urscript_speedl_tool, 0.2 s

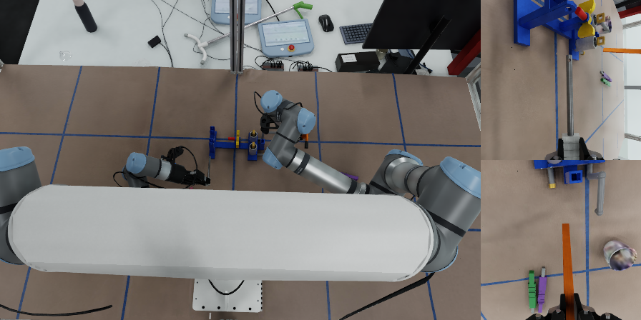R 259 1310 671, 46 89 2, 12 -8 99, 14. L -123 1397 505, 81 58 -3, 58 -82 -2, 22. Camera 1505, 1 92 40, 100 -1 0

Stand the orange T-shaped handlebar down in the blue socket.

speedl(in_tool([0.130, 0.049, -0.174, 0.02, -0.66, -0.15]), a=5) # right
rq_move(254) # right
speedl(in_tool([0.000, 0.000, 0.000, 0.00, 0.00, 0.00]), a=5) # left
rq_move(254) # left
